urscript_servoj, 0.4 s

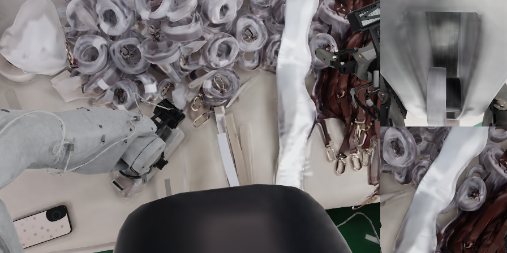R joints -85 -36 109 -124 -29 4 68, 459 -349 289, 78 21 -59, 27 -96 2, 120. L joints 151 83 -125 -108 -42 18 -26, 310 85 56, 3 -4 -100, -75 -67 0, 69. Camera 184 2 1007, 19 -3 -98, -14 -99 0
servoj([-1.4859, -0.6246, 1.9106, -2.1723, -0.5086, 0.0646, 1.1808]) # right
rq_move(0) # right
servoj([2.6299, 1.4458, -2.1788, -1.8893, -0.7243, 0.3221, -0.4454]) # left
rq_move(108) # left

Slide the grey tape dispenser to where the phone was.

servoj([2.5910, 1.3117, -2.0929, -1.9424, -0.7180, 0.3104, -0.4041]) # left
rq_move(195) # left
